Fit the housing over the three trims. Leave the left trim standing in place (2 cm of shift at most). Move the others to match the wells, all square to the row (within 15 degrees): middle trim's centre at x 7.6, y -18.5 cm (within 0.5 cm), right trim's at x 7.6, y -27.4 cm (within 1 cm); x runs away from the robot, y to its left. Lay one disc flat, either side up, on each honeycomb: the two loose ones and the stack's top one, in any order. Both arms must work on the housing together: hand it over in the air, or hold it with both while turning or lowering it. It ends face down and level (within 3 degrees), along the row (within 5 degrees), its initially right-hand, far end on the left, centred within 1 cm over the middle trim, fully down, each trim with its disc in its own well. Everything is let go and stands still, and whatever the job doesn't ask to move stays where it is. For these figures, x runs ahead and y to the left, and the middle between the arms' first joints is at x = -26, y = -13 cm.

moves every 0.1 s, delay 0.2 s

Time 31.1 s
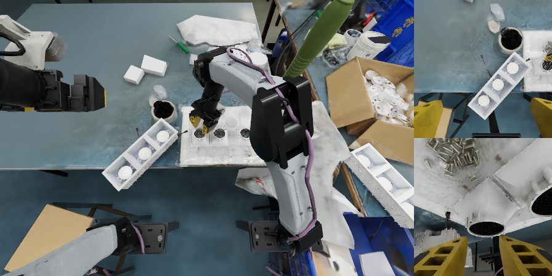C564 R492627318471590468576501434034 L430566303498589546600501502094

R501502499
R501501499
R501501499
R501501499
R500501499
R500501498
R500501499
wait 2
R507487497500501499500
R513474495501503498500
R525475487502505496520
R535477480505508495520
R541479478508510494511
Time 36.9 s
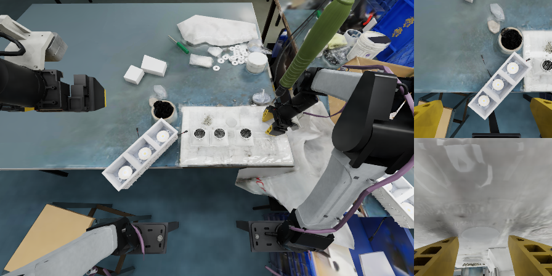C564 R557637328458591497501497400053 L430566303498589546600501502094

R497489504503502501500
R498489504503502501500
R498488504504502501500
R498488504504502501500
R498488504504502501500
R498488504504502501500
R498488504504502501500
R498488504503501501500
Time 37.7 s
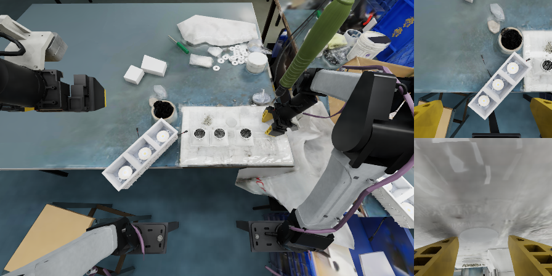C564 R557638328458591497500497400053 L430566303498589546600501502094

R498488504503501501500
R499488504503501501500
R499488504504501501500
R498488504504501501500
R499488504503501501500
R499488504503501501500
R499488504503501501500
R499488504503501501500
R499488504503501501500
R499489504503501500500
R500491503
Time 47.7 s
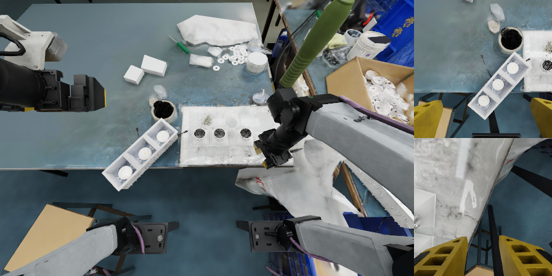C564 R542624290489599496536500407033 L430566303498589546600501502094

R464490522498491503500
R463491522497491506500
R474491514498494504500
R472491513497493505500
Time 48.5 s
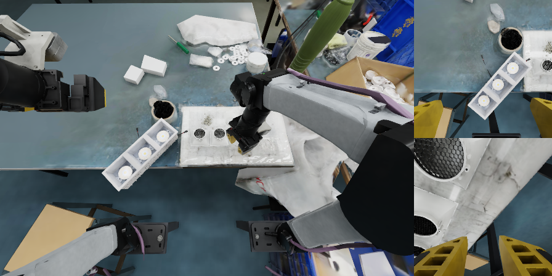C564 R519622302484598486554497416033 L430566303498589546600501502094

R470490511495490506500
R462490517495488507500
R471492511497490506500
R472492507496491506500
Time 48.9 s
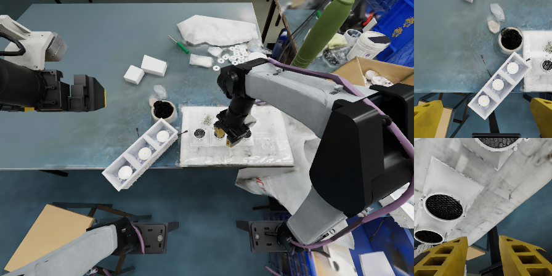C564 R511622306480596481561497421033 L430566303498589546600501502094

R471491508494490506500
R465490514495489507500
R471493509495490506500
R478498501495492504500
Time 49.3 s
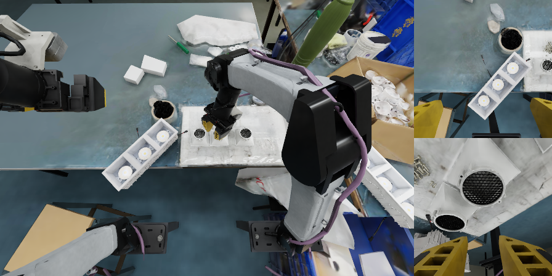C564 R501621312475594476568499426033 L430566303498589546600501502094

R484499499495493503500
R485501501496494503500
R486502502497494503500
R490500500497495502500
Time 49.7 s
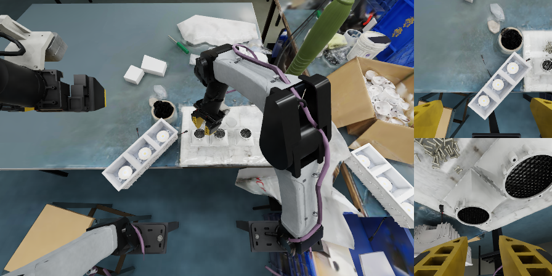C564 R494622315472592471573500432033 L430566303498589546600501502094

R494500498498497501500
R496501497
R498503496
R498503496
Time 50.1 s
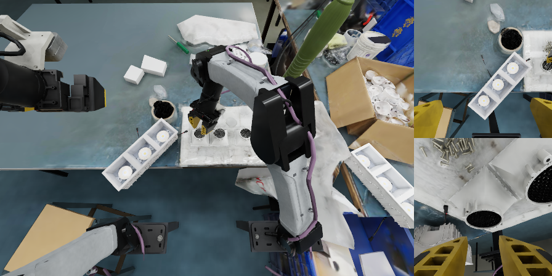C564 R491624317472590468575500434033 L430566303498589546600501502094

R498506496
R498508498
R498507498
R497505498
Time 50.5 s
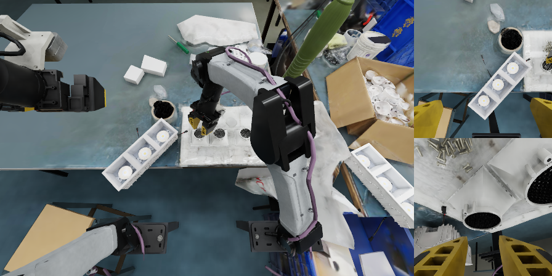C564 R491625316472590467575499434033 L430566303498589546600501502094

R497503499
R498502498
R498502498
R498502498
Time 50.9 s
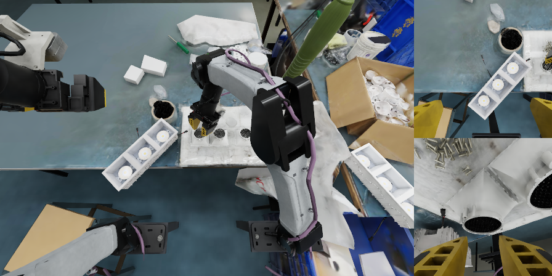C564 R491626316472590467575500434033 L430566303498589546600501502094

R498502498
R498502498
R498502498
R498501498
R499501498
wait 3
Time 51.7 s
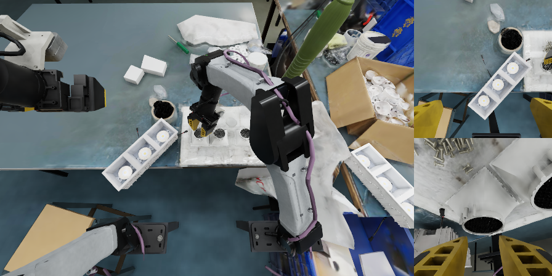C564 R490627316472590467576500435033 L430566303498589546600501502094

R507487497501501499500
R514474495501503499500
R526475488503507497521
R537476483505510496521
R543479482508512495511
R532482496510511497500
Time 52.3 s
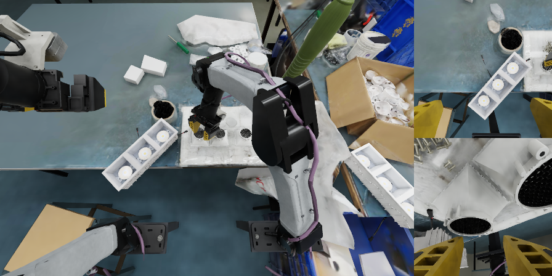C564 R494627311474590464575495434048 L430566303498589546600501502094

R530488499511511497500
R531493497511511496500
R539495490511512494500
R531491497511510495500
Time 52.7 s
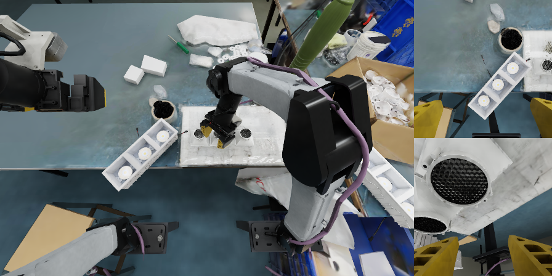C564 R505625304474591469568494427053 L430566303498589546600501502094

R530490499512511496500
R532493498511511495500
R540496490510513494500
R532494495509511495500
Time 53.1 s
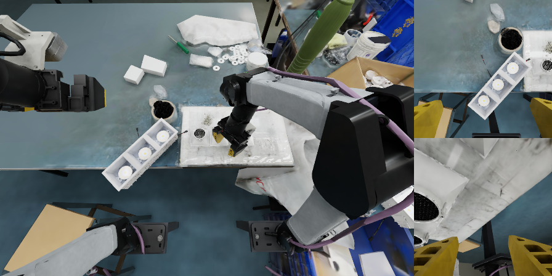C564 R514625299476594475561495421053 L430566303498589546600501502094

R532494496510511495500
R534495496510511494500
R542497490510513493500
R534495495509510494500
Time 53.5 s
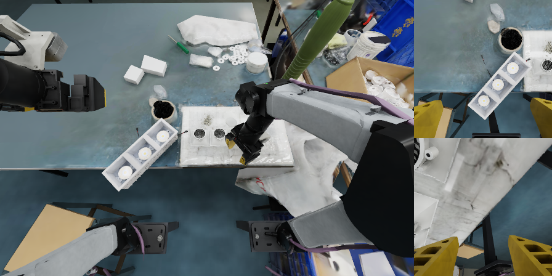C564 R524626293477595481553495415053 L430566303498589546600501502094

R535495500508512496500
R538496504507514498500
R543498502506516498500
R546496507506518501500
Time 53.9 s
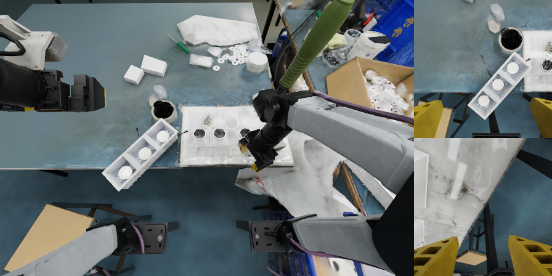C564 R534627289478597486542497409053 L430566303498589546600501502094

R544495513506518503500
R534495514505514503500
R531495517504514505500
R530496521503516508500
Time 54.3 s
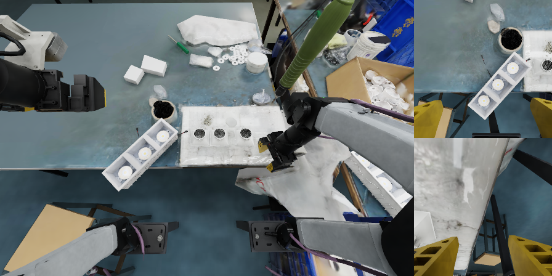C564 R549628291475597493521498402053 L430566303498589546600501502094

R523495520503512507500
R525494528503514505500
R523494534503515504500
R521495533503514504500
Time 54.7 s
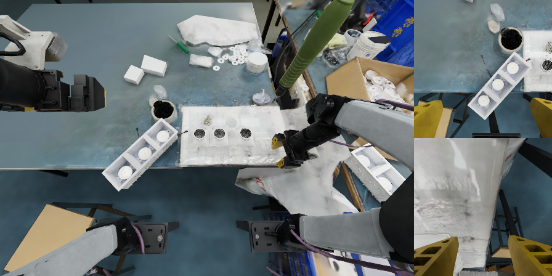C564 R558629294467594497505498400053 L430566303498589546600501502094

R515499536502514500500
R506501540502512496500
R502501546502511493500
R502500540503509493500
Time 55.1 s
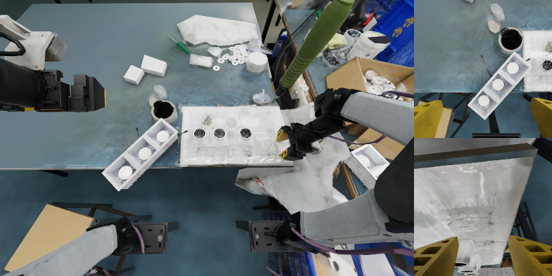C564 R563630303464593500493498400053 L430566303498589546600501502094

R504500534502508492500
R506501529502508493500
R505501527502506493500
R505501524502505494500
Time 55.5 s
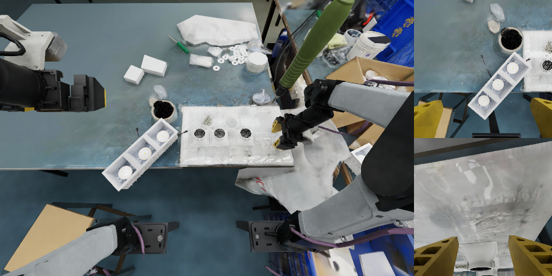C564 R561632314467594502487498401053 L430566303498589546600501502094

R505499521502505494500
R507497517502504495500
R507496516502503495500
R507497515502503496500
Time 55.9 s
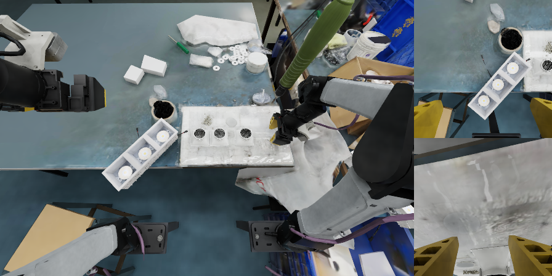C564 R560634319469595503485498401053 L430566303498589546600501502094

R506498516502502496500
R505499516502502496500
R505498516503502496500
R505496513503502496500
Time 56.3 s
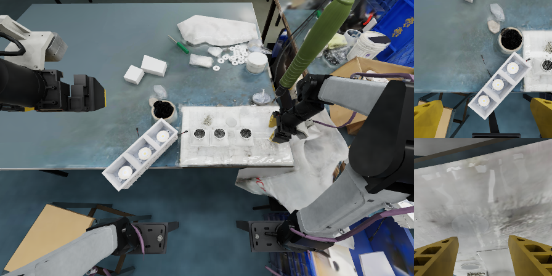C564 R560635321470595503484498401053 L430566303498589546600501502094

R506495511503502496500
R506494510503502497500
R506494510503502497500
R506494510503502497500
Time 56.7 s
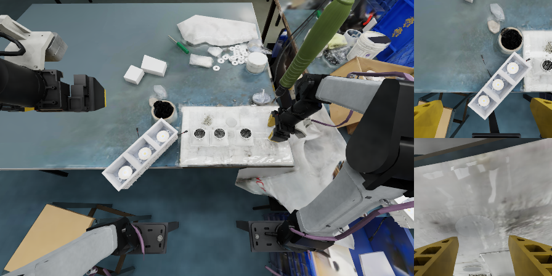C564 R560636322470595503484498401053 L430566303498589546600501502094

R506494509503502497500
R506494509503502497500
R506494509502502497500
R506494509502502497500
R506494509502502497500
R506494508502502497500
R506494507502502497500
R505495506502501497500
R504496504501501497500
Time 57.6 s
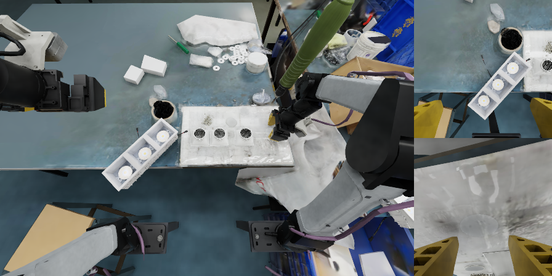C564 R560636323471596504483499401053 L430566303498589546600501502094

R504496504501501497500
R504496504
R504496504
R504496504
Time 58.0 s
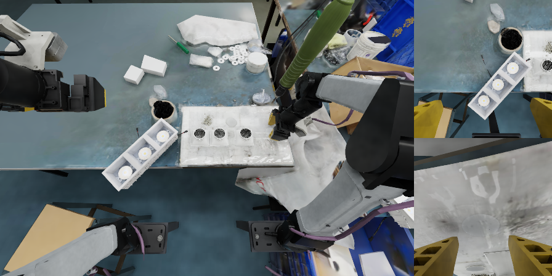C564 R560636324471596504483499401053 L430566303498589546600501502094

R503496503
R502497502
R501498501
R501498501
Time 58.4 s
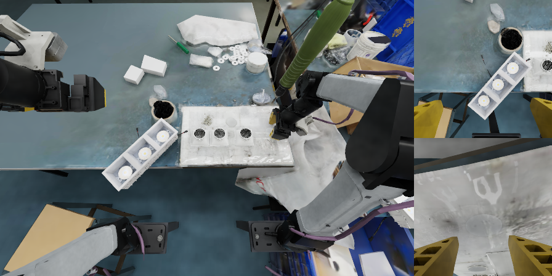C564 R561635324473596505482500402053 L430566303498589546600501502094

R501498501
R501498501
R501498501
R501498501
R500498501
R500498501
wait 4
R503502499
R505504498
R506506497
R506507497500501501500
R504509497
R504512496
R504514495
R503516494
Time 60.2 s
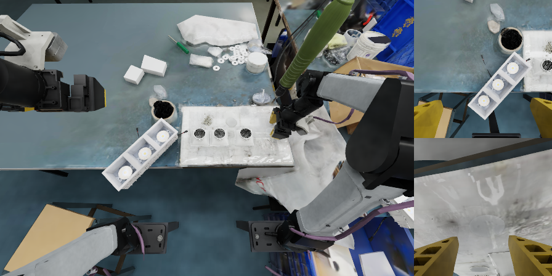C564 R562635325474596506482501402053 L430566303498589546600501502094

R502514495
R502513495
R502511495
R502510494
